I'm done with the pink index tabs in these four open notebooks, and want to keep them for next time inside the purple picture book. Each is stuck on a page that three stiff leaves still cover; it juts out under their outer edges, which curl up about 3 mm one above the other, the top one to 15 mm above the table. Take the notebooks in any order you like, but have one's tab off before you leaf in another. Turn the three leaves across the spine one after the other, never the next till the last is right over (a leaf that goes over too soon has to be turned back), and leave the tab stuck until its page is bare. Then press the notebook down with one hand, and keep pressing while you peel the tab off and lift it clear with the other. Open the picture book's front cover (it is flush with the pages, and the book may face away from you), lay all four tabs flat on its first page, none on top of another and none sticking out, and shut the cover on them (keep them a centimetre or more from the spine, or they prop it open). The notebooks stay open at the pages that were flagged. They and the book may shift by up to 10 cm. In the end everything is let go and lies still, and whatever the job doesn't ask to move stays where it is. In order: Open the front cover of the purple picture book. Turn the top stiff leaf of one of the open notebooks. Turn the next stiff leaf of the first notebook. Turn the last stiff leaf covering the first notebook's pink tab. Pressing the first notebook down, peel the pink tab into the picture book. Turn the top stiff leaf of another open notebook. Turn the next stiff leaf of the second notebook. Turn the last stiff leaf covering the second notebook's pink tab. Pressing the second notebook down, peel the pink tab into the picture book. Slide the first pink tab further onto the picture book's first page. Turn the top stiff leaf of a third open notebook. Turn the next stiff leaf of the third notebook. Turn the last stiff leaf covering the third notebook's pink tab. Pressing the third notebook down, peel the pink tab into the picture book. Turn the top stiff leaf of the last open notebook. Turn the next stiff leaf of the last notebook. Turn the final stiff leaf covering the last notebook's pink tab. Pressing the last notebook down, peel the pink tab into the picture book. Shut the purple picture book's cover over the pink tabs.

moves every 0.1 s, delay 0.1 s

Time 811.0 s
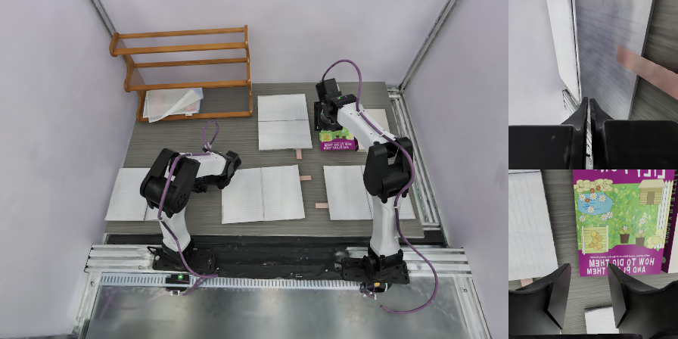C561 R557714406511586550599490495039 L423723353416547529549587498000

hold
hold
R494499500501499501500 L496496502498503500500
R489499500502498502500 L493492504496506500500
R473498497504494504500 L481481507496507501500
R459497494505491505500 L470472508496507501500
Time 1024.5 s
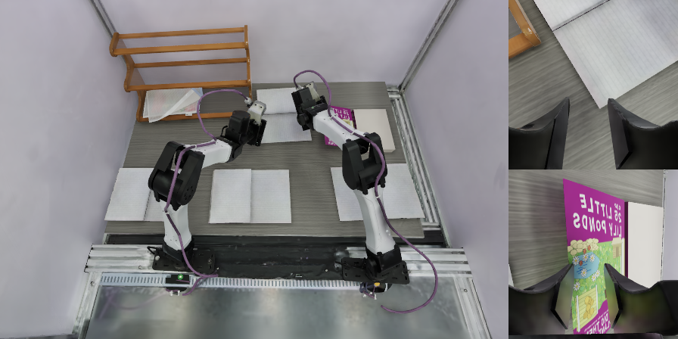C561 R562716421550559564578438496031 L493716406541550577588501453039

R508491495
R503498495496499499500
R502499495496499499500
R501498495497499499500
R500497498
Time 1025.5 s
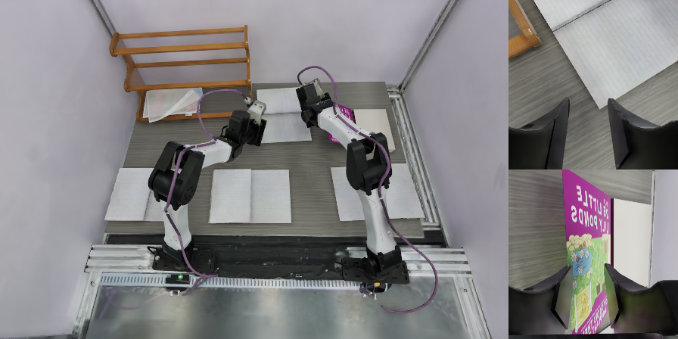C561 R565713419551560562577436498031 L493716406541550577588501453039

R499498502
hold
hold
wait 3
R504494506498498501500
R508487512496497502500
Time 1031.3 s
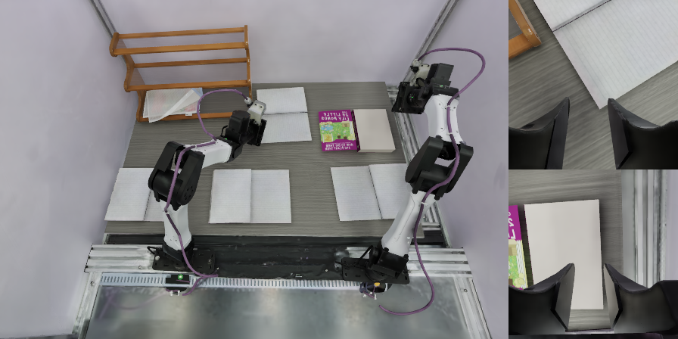C561 R623703418497576565599509495031 L493716406541550577588501453039

R500498500
R500498500
R499497501501501498510
R498497503502503496510
R487499502502505491508
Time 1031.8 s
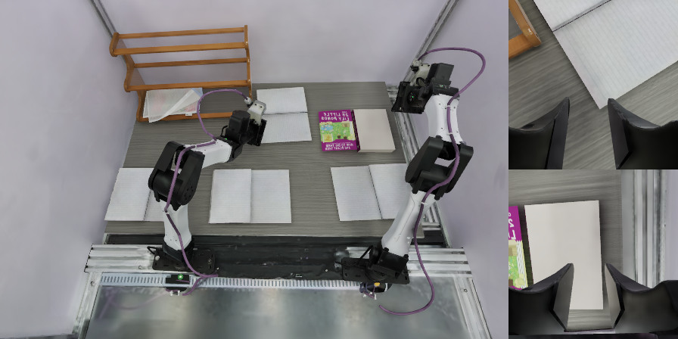C561 R623703419497575566599509495037 L493716406541550577588501453039

R477502500501507486500
R457506492499508480500
R447503490499509474500
R438502485498510467500
R435501483498511463500
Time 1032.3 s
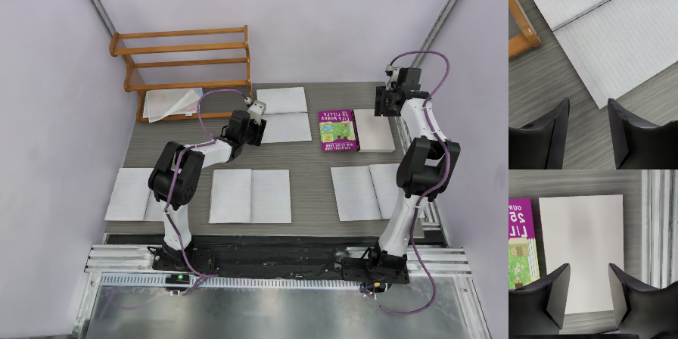C561 R606707418510576564599491495041 L493716406541550577588501453039

R434504480497511462500
R435508477496511461500
R440513478496510465500
R444523479494509467500
R455528484494508474500
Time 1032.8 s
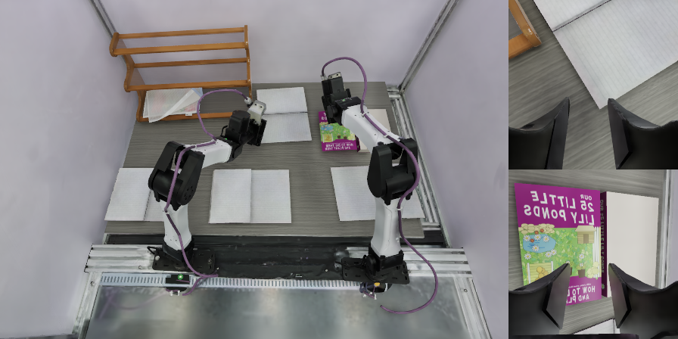C561 R569706415535567565589455498041 L493716406541550577588501453039

R464526486494507479500
R480517489496506485500
R490509493499505489500
R502506492499505491500
R509506492498506492500
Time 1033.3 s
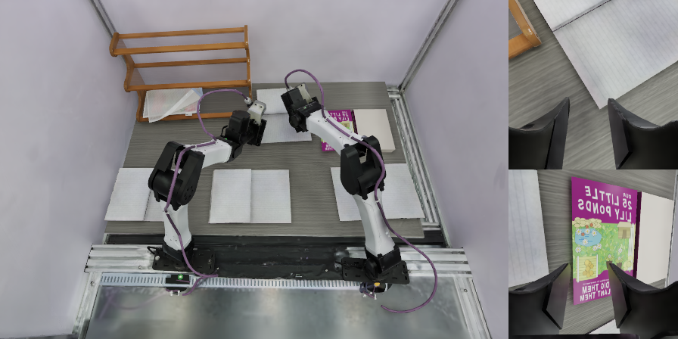C561 R551713414544563564582443501041 L493716406541550577588501453039

R511507493498506492500
R511508493498505492500
R511509492497505492500
R511509491497504492500
R509509492497504493500
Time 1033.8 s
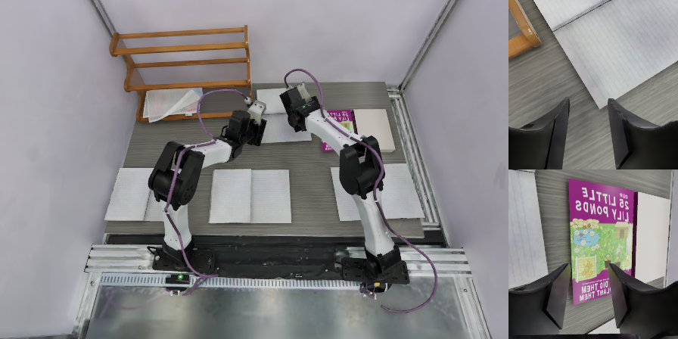C561 R551712414546562563581441499041 L493716406541550577588501453039

R507506494498503495500
R504503496499502497500
R502500498
hold
hold
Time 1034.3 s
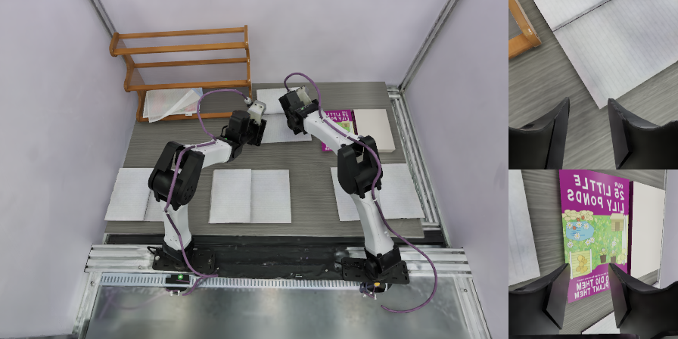C561 R553714412552561560577437498041 L493716406541550577588501453039

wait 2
R497500503502498501500
R496501506504497503500
R497508505505497503500
R498513503504497504500
R503519503503497503500
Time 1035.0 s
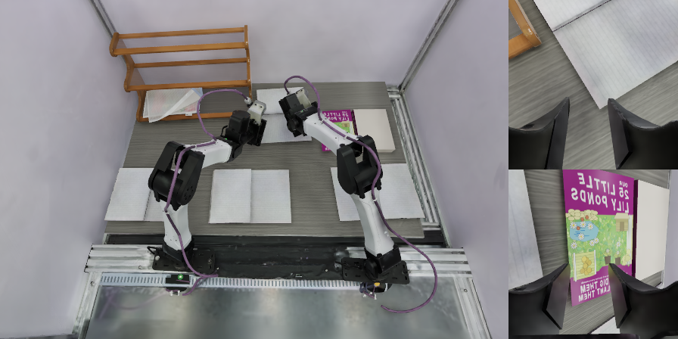C561 R554718412552561560577437497041 L493716406541550577588501453039

R507522505502498503500
R507517507502498503500
R508513507502499503500
R507513506501498503500
R509515504
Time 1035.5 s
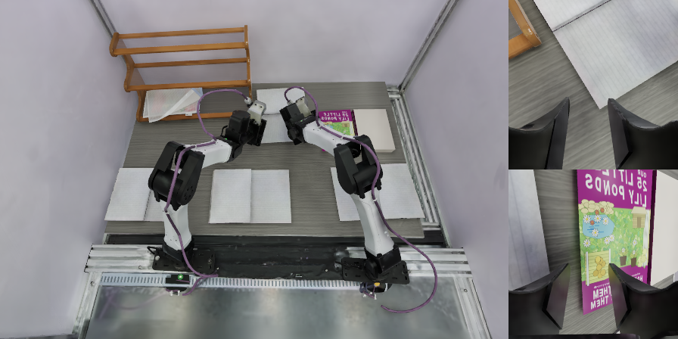C561 R554727410551560561577437498041 L493716406541550577588501453039

R509515503
R508513504
R508513503499498502500
R510509502498498503500
R511506502498498503500
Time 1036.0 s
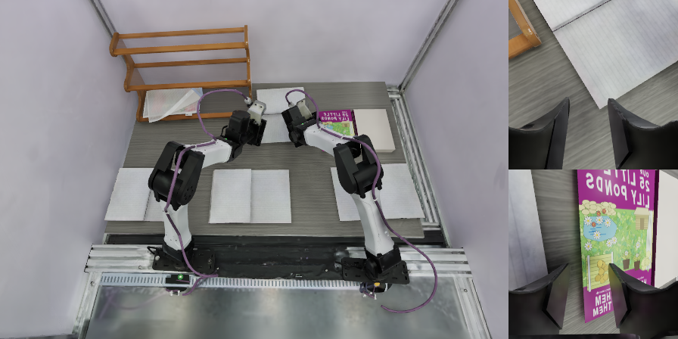C561 R556729411552558563577436497041 L493716406541550577588501453039

R514504501498498503500
R517501501498498503500
R520500500497499503500
R521498499496499502500
R522495497495499502500
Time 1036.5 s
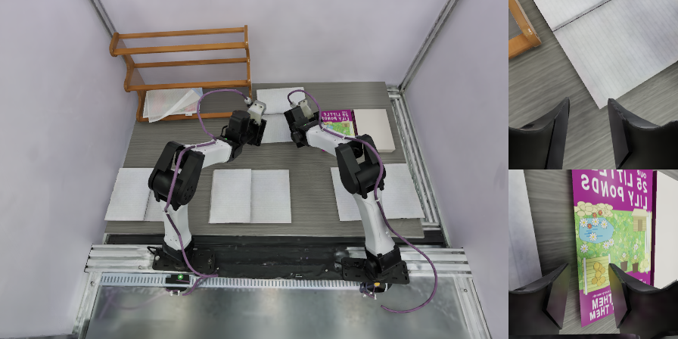C561 R558729411551558563577437496041 L493716406541550577588501453039

R521492495495498501500
R522486492493498499500
R523480490492498498500
R523463494495499494500
R524447499499500491500
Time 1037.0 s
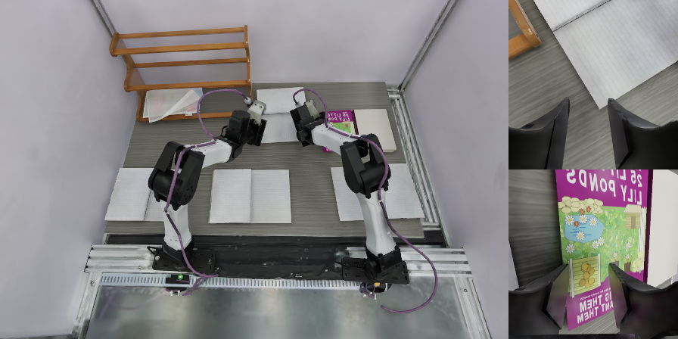C561 R563728409552561560576435500041 L493716406541550577588501453039

R524441503501500492500
R524439506503499493500
R526445505503499500500
R526453503501498505500
R533454503503500510500
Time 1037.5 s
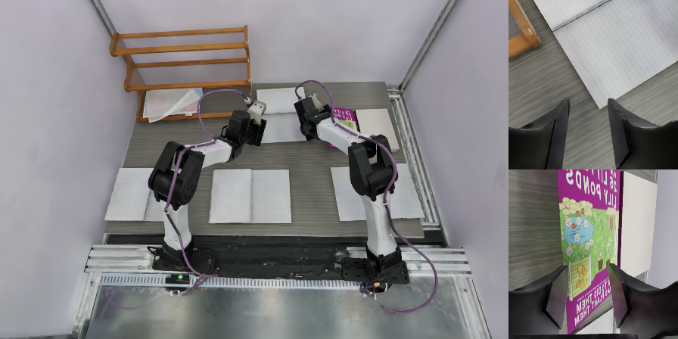C561 R567717409554559560573432502041 L493716406541550577588501453039

R536455503504500514500
R526463503504499512500
R514473502503498509500
R502484501501496506500
R495492501500495504500
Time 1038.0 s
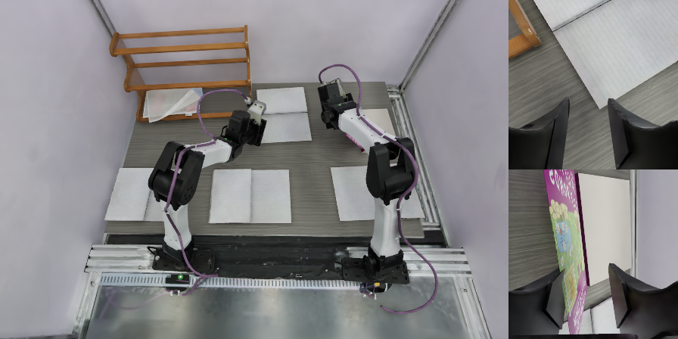C561 R580706410552562559579439495041 L493716406541550577588501453039

R495492501500495503500
R496491502501496503500
R497490502501496503500
R498490501502498502500
R500490501
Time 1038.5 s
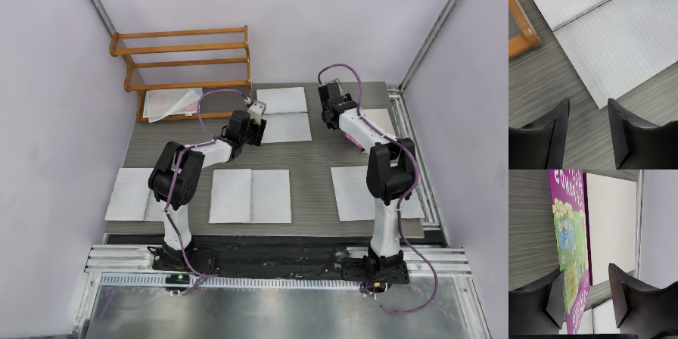C561 R578706410548564560580441499041 L493716406541550577588501453039

R501493501
R501499501
R502502501
R502503501
R501503501
R501502501
R501502501
R501502501
R501502501
R501502500
R501502500
R501502500
R501502500
R501502500
hold
R500502500
R506501504500496506500
R513499507502492512500
R520497504500490516500
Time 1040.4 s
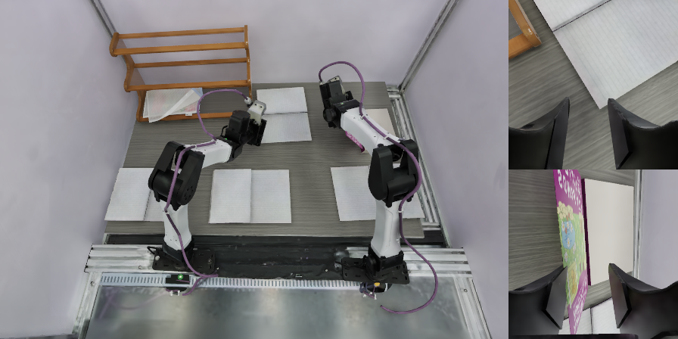C561 R578704411545564562582443499041 L493716406541550577588501453039

R529492497499491517500
R530479498501491517500
R528472499503491517500
R520475499502492514500
R522488500502492516500
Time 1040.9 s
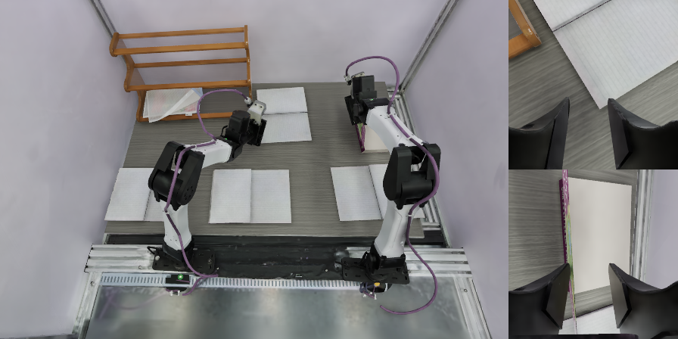C561 R593702411532571563590457502041 L493716406541550577588501453039

R524497501502492518500
R519497502503493516500
R519505502503494517500
R516513502502494517500
R511517502502493517500
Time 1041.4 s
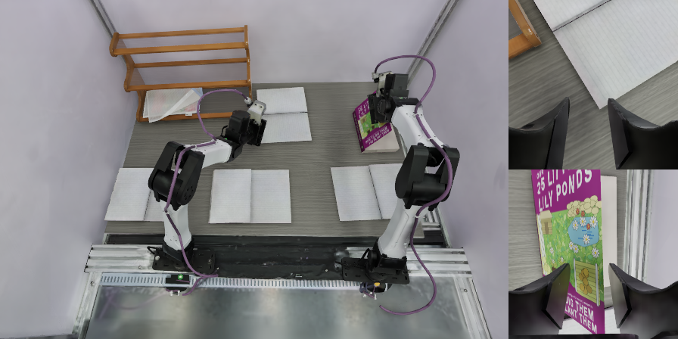C561 R608704410521575563596472500041 L493716406541550577588501453039

R513526501501493519500
R516535499500494520500
R517542497499495521500
R515544496499496521500
R507540497500496519500
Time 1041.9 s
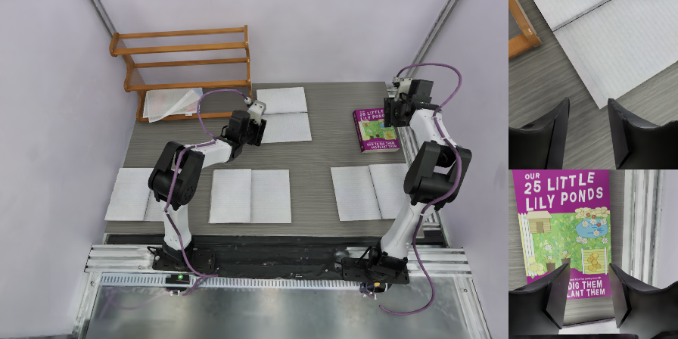C561 R619712409508577563600490499041 L493716406541550577588501453039

R502536499501495517500
R501524500501495512500
R503515502501495507500
R500506496498496506500
R498499492496496507500
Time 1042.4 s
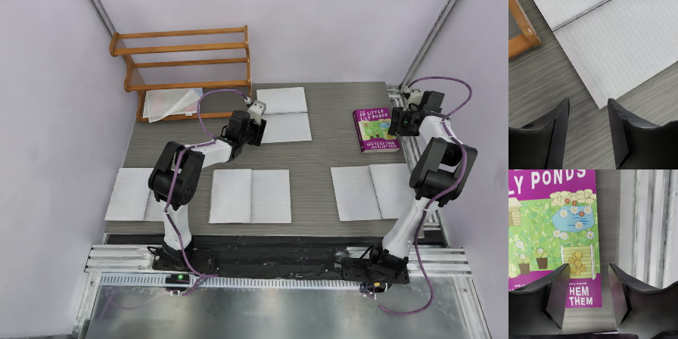C561 R625722407499579562600502498041 L493716406541550577588501453039

R497479491496497507500
R497462492497497506500
R489445499501496504500
R482432506504495503500
R481446504504495503500
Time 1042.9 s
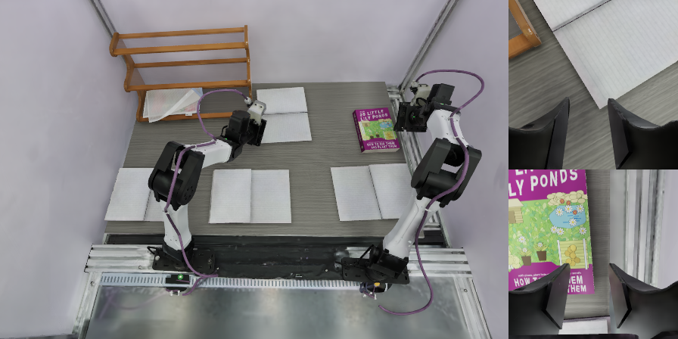C561 R628714406499580560600503497041 L493716406541550577588501453039

R483460500504496503500
R481478496502496504500
R482487495500496504500
R483489496500496504500
R484488497501496504500
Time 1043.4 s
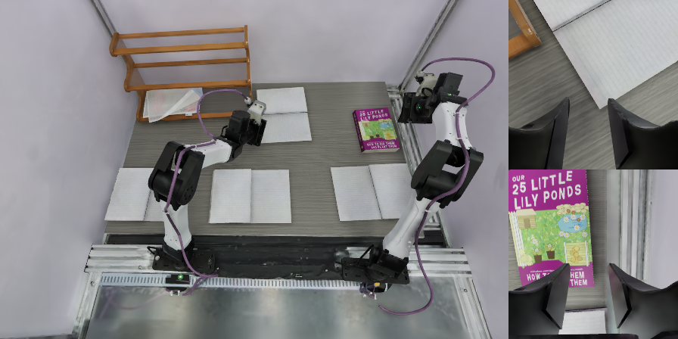C561 R628705407500579561600502498041 L493716406541550577588501453039

R486487499502497503500
R490487501503497502500
R494490501503499502500
R498496501
R500502501
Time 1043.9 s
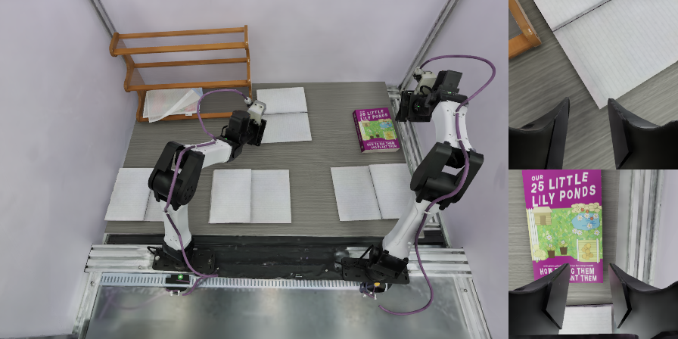C561 R624701407495578563600505501041 L493716406541550577588501453039

R502505501
R502505500
R502505500
R502505500
R502505500
R502505500
R502504500
R502504500
R502504500
R502504500
R502503500
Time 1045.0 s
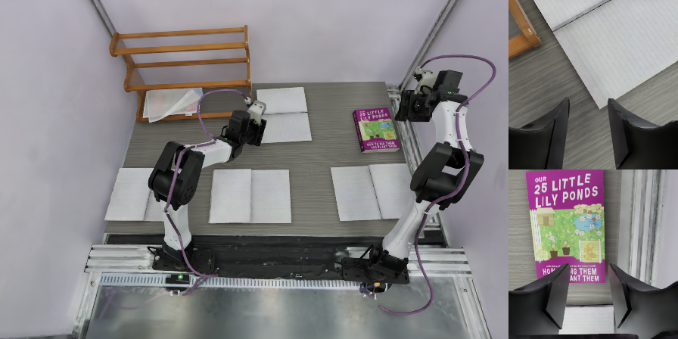C561 R623701407495578563600506501041 L493716406541550577588501453039

R502502501
R502502501
R501502501
R501502500
R501502501
R501502500
R501502500
R501502500
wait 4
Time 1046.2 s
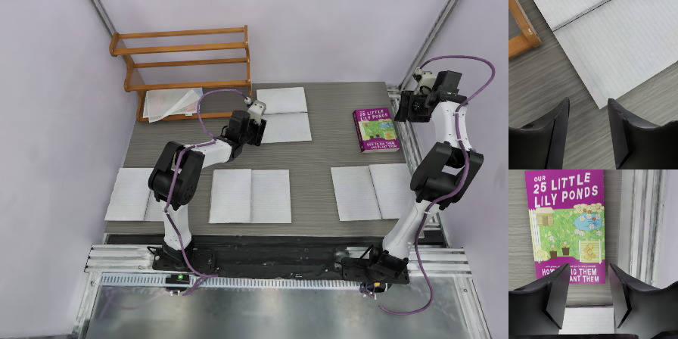C561 R623702407494578563600506501041 L493716406541550577588501453039

hold
hold
hold
hold
hold
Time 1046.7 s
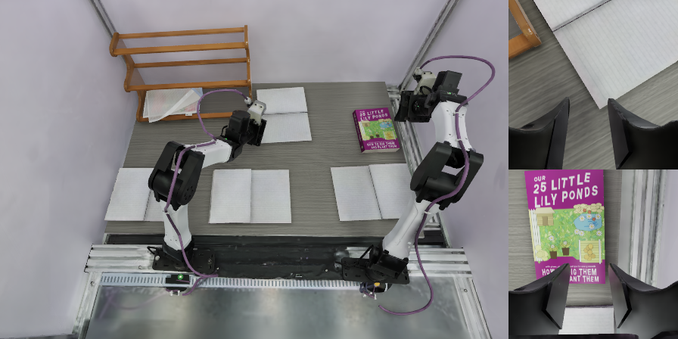C561 R623702407494578563600506501041 L493716406541550577588501453039

done
